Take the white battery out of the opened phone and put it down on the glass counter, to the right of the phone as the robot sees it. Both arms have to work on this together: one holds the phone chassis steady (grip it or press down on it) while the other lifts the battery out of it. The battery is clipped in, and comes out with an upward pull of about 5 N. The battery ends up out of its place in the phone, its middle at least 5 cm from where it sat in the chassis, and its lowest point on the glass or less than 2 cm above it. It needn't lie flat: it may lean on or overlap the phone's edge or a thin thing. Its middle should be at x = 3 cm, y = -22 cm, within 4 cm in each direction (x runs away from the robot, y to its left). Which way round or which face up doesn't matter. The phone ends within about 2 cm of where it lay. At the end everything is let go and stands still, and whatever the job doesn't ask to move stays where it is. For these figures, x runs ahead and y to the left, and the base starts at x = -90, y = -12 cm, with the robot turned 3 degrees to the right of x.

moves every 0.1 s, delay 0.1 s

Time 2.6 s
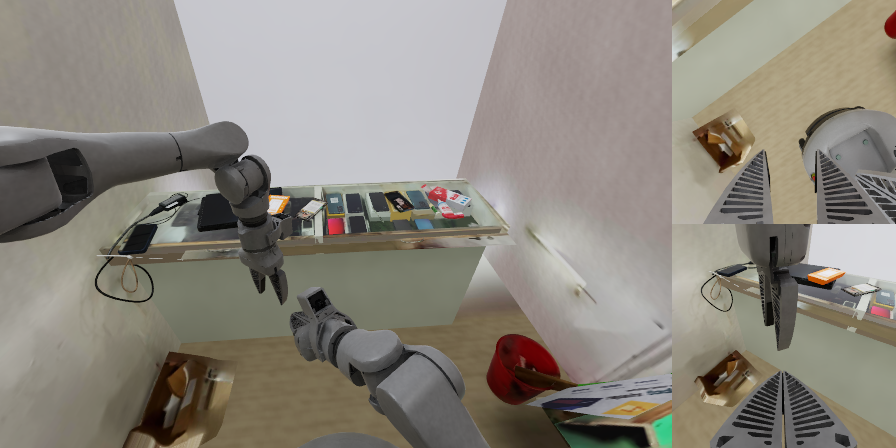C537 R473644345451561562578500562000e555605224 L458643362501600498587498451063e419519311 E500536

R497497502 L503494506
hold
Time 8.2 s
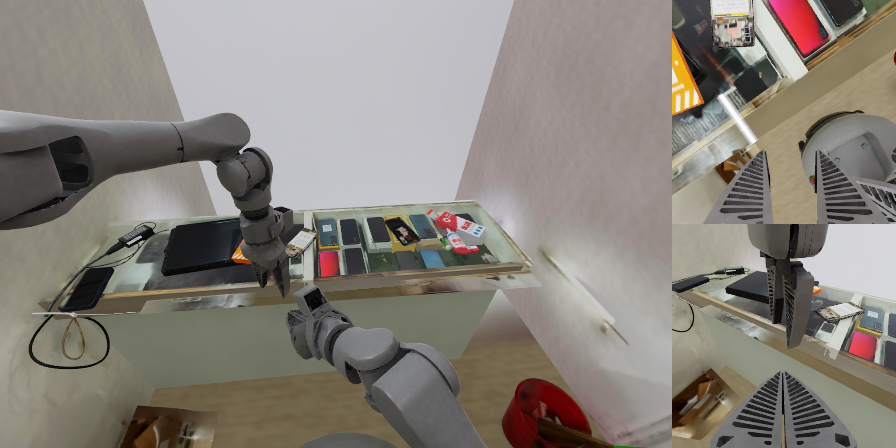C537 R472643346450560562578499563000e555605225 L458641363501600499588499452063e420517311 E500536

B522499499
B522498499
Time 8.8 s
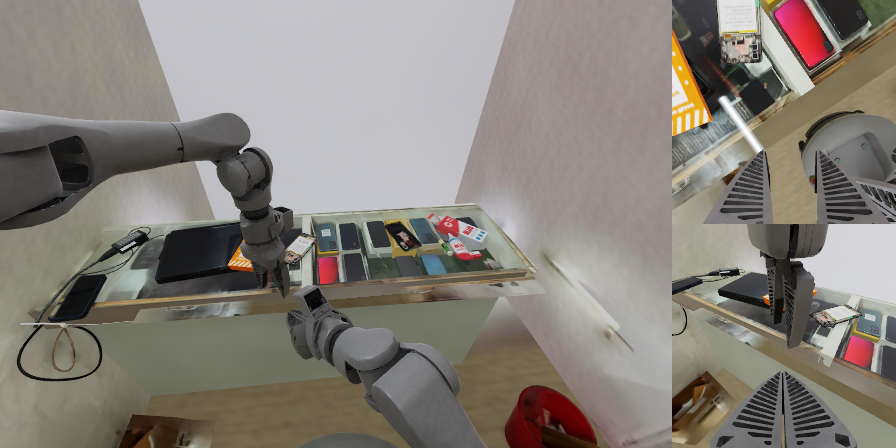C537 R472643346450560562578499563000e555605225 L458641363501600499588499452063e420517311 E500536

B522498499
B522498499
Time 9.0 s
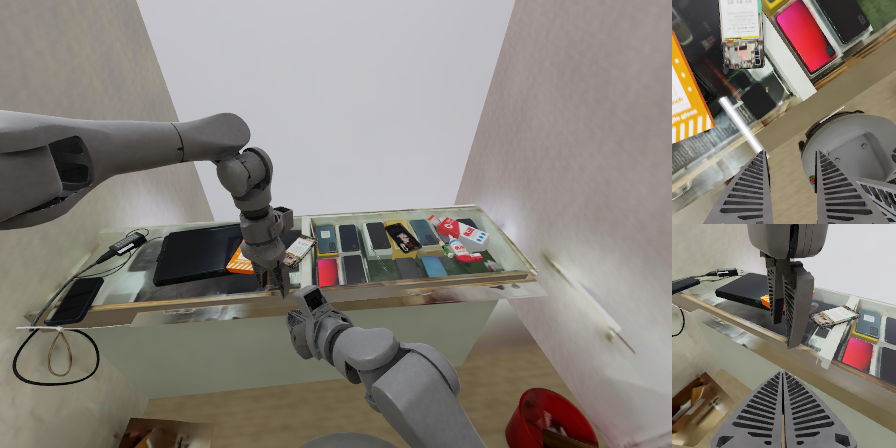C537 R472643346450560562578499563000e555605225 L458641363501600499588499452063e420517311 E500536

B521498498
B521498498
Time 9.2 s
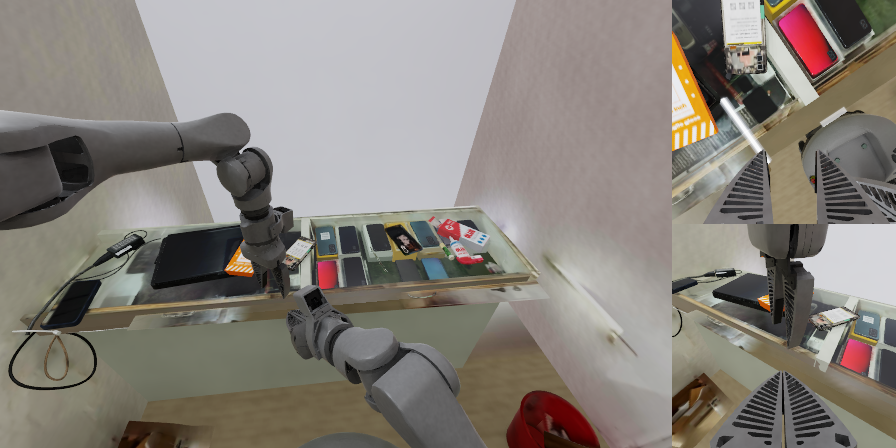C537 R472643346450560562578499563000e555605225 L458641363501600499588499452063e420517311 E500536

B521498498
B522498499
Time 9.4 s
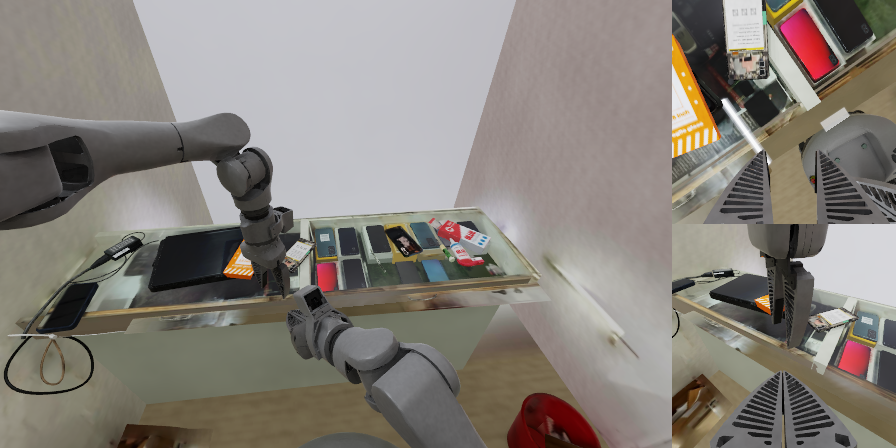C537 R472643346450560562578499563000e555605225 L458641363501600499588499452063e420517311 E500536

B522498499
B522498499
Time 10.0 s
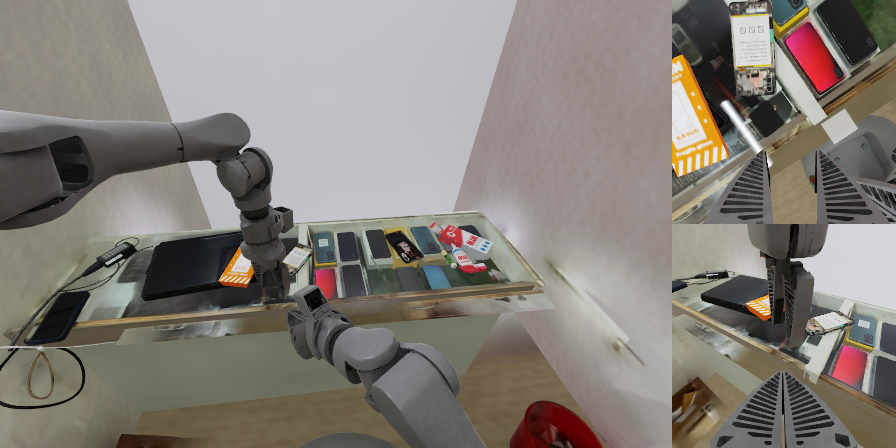C537 R472643346450560562578499563000e555605225 L458641363501600499588499452063e420517311 E500536

B522498499
B522499499
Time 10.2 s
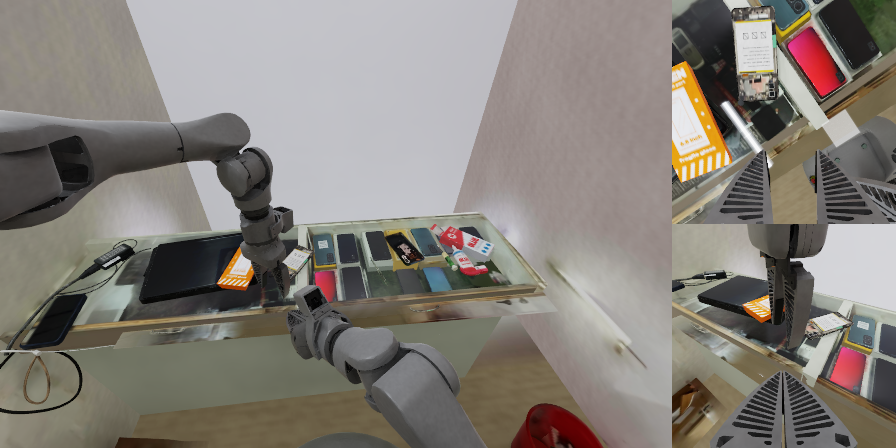C537 R472643346450560562578499563000e555605225 L458641363501600499588499452063e420517311 E500536

B521499498
B521499498
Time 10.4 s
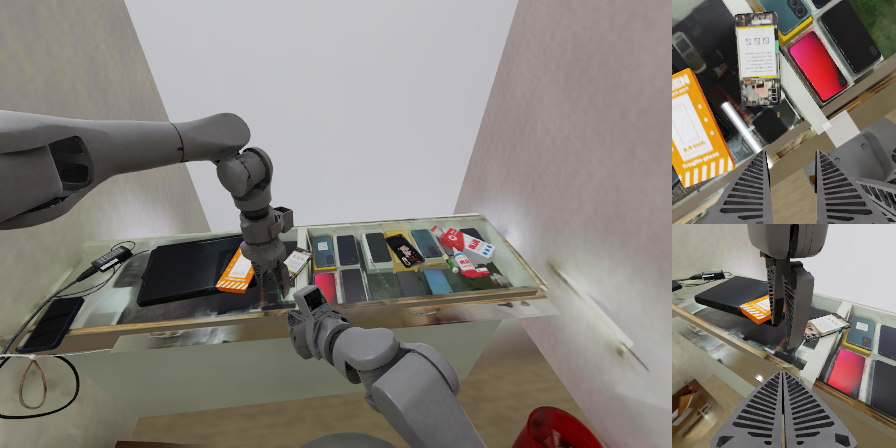C537 R472643346450560562578499563000e555605225 L458641363501600499588499452063e420517311 E500536

B521498498
B522498499
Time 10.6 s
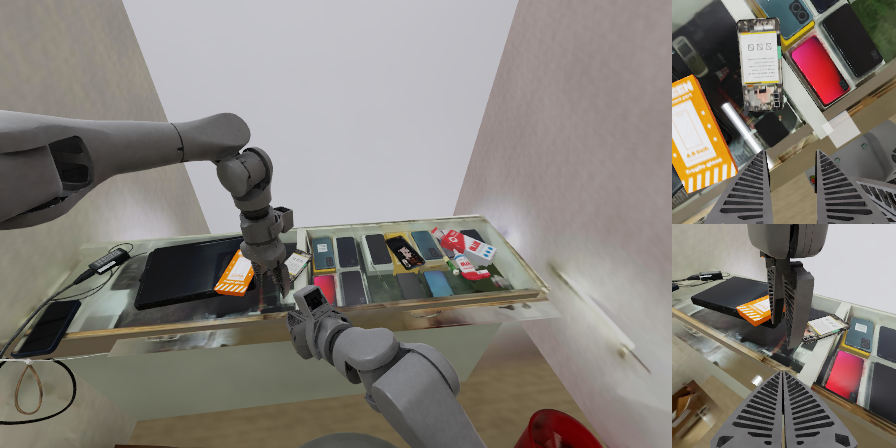C537 R472643346450560562578499563000e555605225 L458641363501600499588499452063e420517311 E500536

B522498499
B522498499
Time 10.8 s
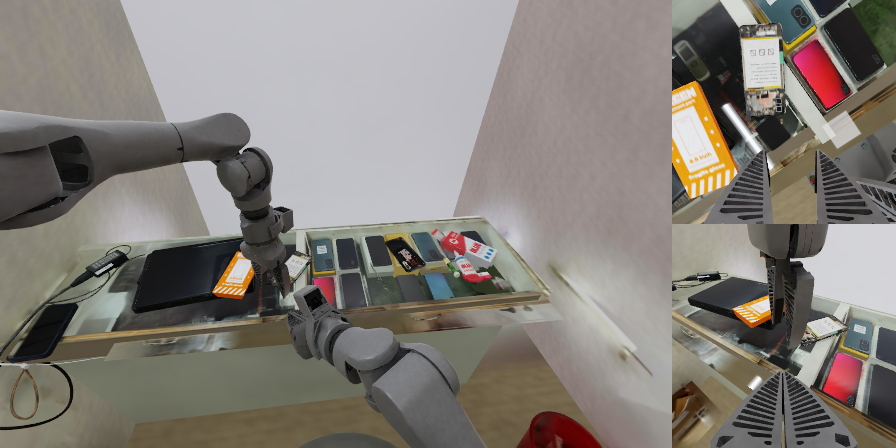C537 R472643346450560562578499563000e555605225 L458641363501600499588499452063e420517311 E500536

B522498499
B522498498
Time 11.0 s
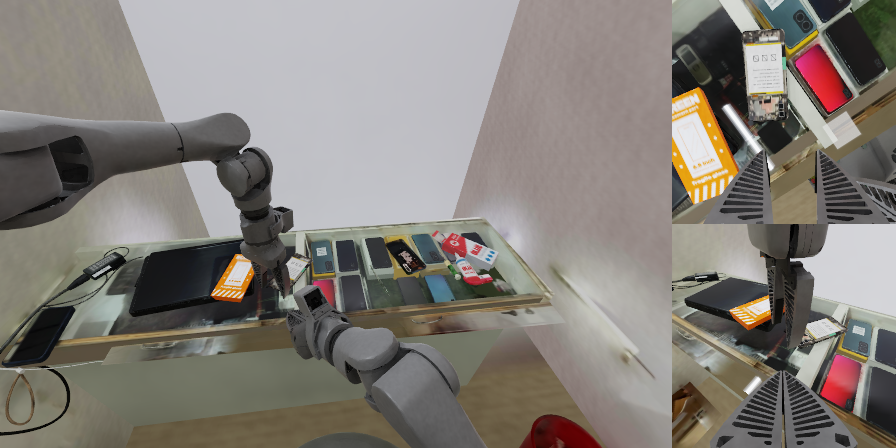C537 R472643346450560562578499563000e555605225 L458641363501600499588499452063e420517311 E500536

B522498498
B522498498
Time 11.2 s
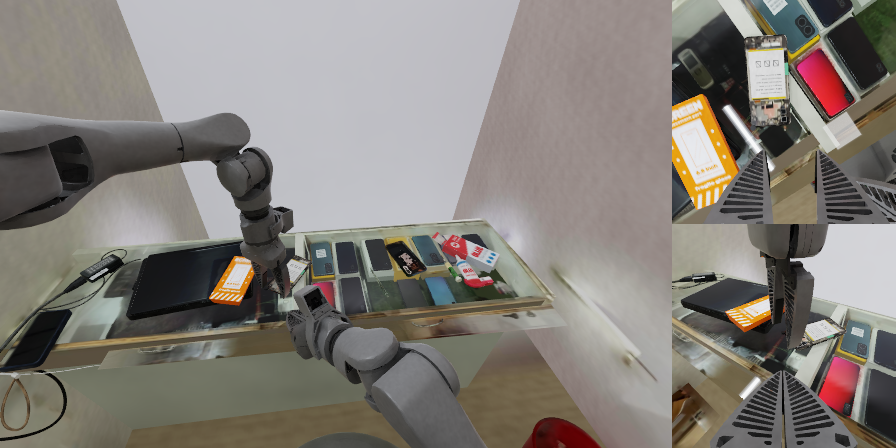C537 R472643346450560562578499563000e555605225 L458641363501600499588499452063e420517311 E500536

B522498499
B522498499
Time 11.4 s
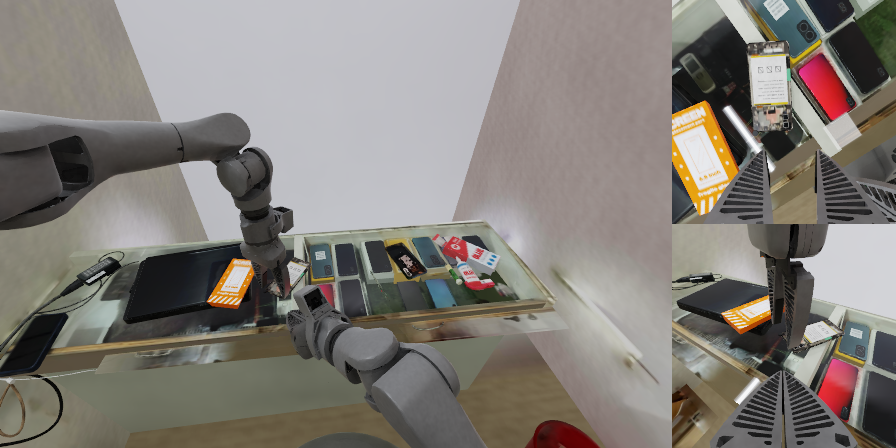C537 R472643346450560562578499563000e555605225 L458641363501600499588499452063e420517311 E500536

B522498499
B522498499
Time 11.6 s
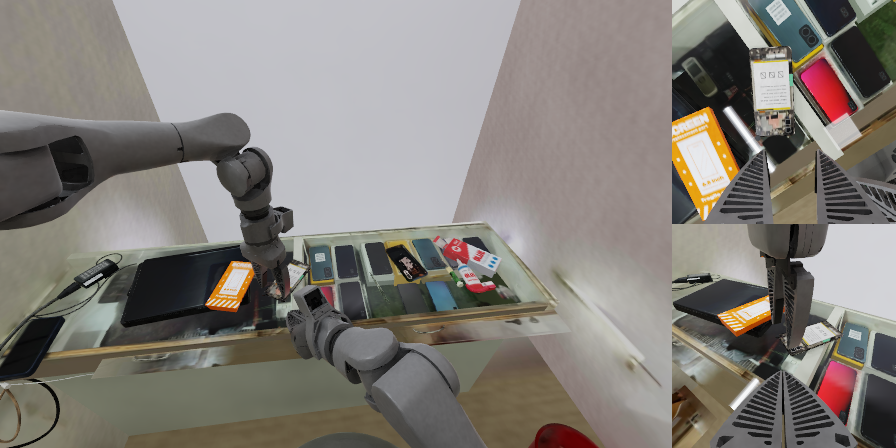C537 R472643346450560562578499563000e555605225 L458641363501600499588499452063e420517311 E500536

B521498498
B521498498
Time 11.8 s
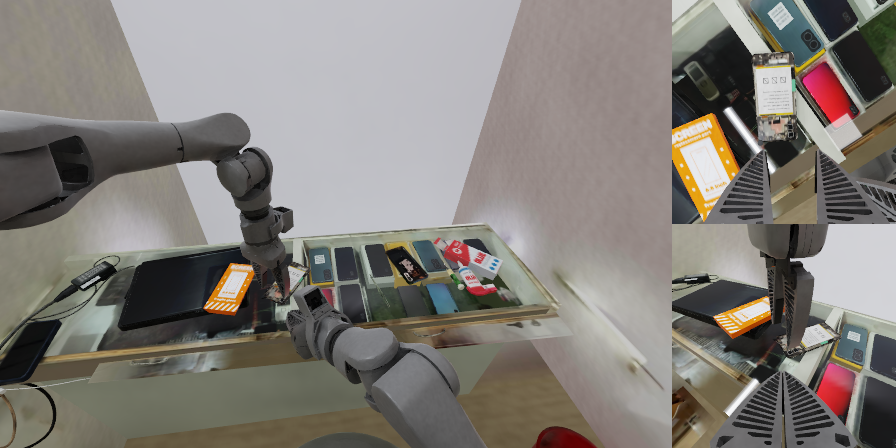C537 R472643346450560562578499563000e555605225 L458641363501600499588499452063e420517311 E500536

B521498498
B522498499
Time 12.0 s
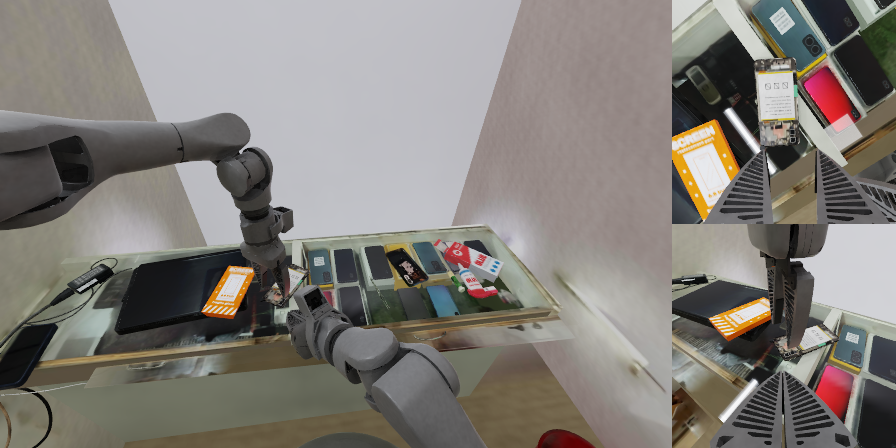C537 R472643346450560562578499563000e555605225 L458641363501600499588499452063e420517311 E500536

B522498499
B522499499
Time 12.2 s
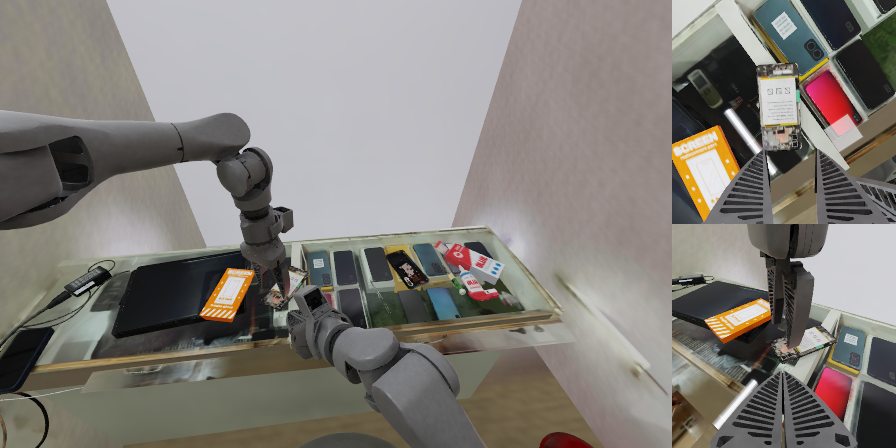C537 R472643346450560562578499563000e555605225 L458641363501600499588499452063e420517311 E500536

B522499498
B517499499
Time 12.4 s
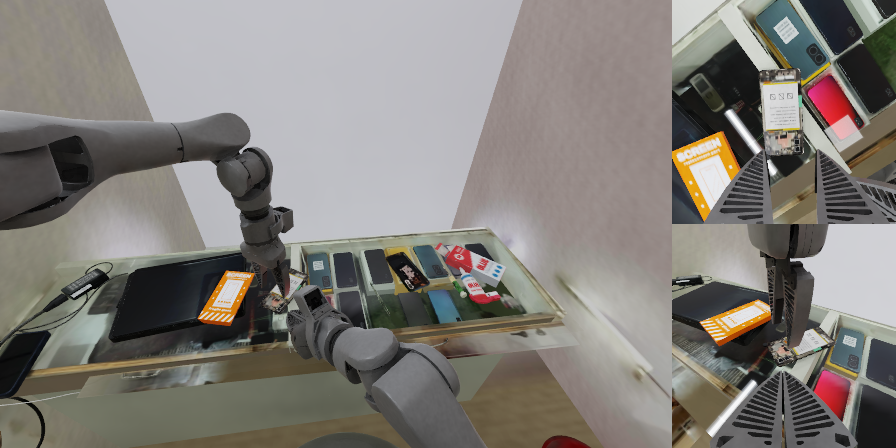C537 R472643346450560562578499563000e555605225 L458641363501600499588499452063e420517311 E500536

B512499499
B507499499
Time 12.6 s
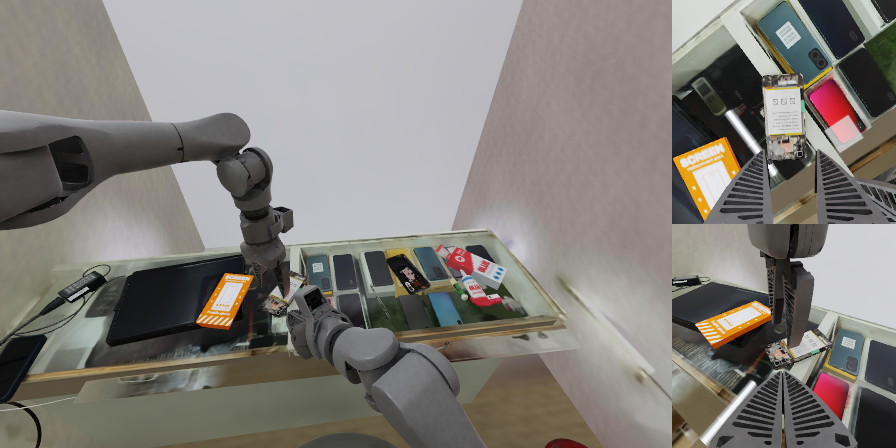C537 R472643346450560562578499563000e555605225 L458641363501600499588499452063e420517311 E500536

hold
hold
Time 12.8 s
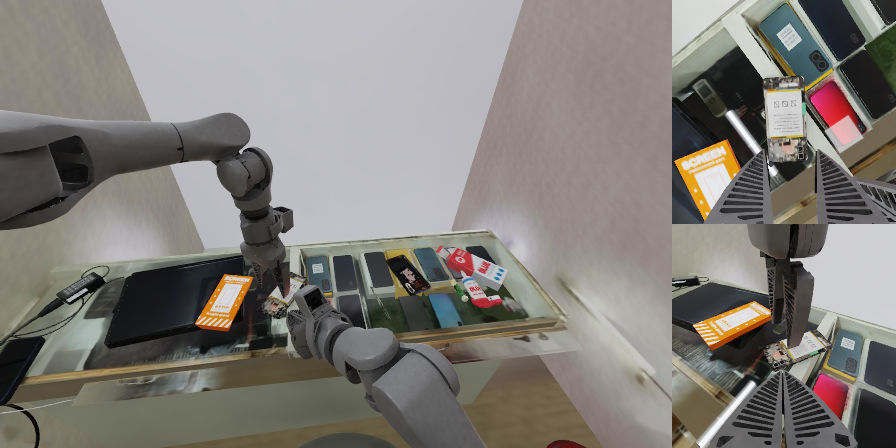C537 R472643346450560562578499563000e555605225 L458641363501600499588499452063e420517311 E500536

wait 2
R496500503499499499500 L500501500
R492501507 L500501501
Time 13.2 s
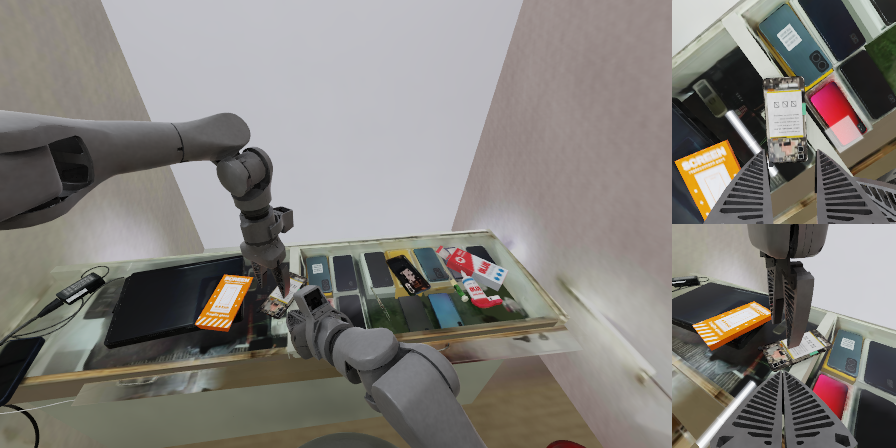C537 R472643346450561562578499563000e554605226 L458641363501600499588499452063e420517311 E500536

R485503513498498498500 L502504506501499500500
R480506518497497497500 L504508511501498500500e516494506
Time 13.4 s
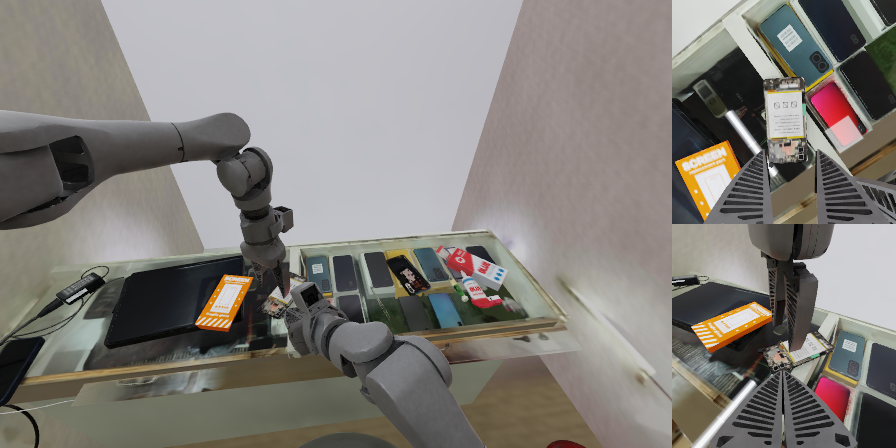C537 R468644350451563560577499564000e551605232 L458643364501600499588499453063e422517312 E500536

R475509525496497497500 L506515515e525497509
R471513528495496496500 L508514525502499500500
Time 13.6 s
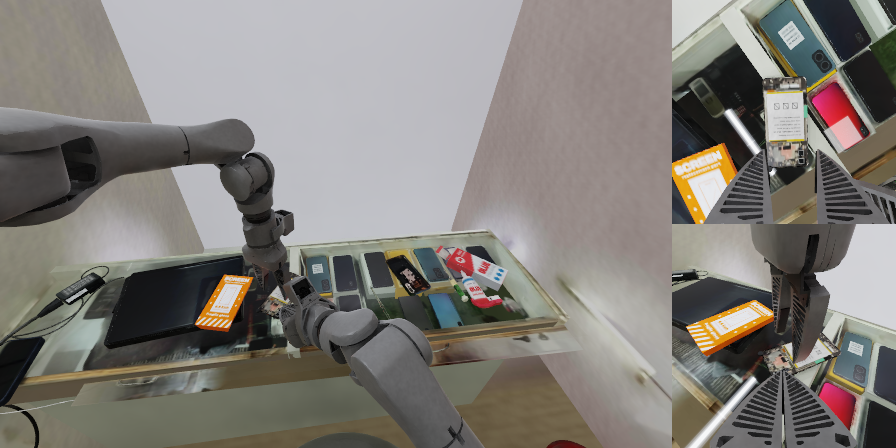C537 R465646353451565558576499565000e548605238 L459645367501600499589499453063e425517313 E500536

R475512524496497497500 L507517517501498500500
R481509520498497498500 L506519508
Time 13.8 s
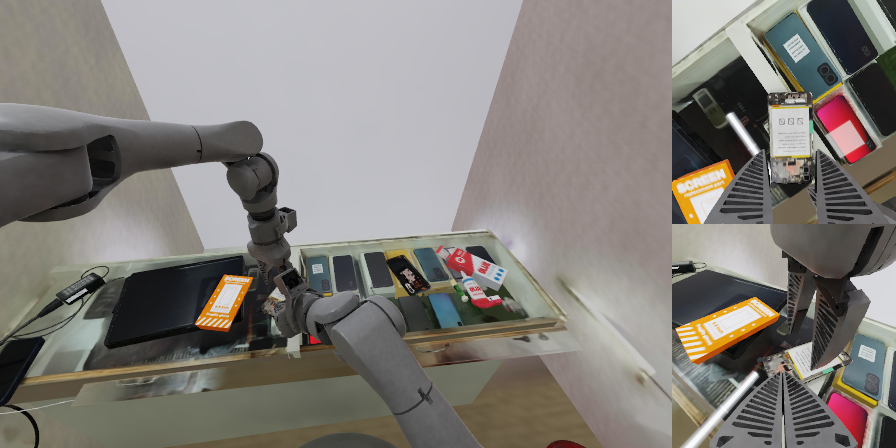C537 R460650358452568555574498567000e544603246 L460648371501600500589500455063e430518315 E500536

R486508513498498499500 L503516504e517503504
R490506510 L503513501e514500503
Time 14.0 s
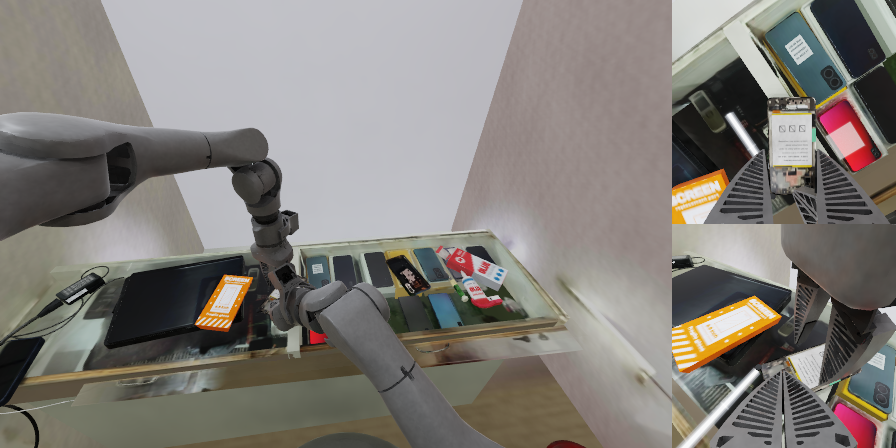C537 R457652361452570553573498568000e541602250 L460653371500600500589500455063e434519316 E500536

R493505505 L504502504
R498506502 L502499502
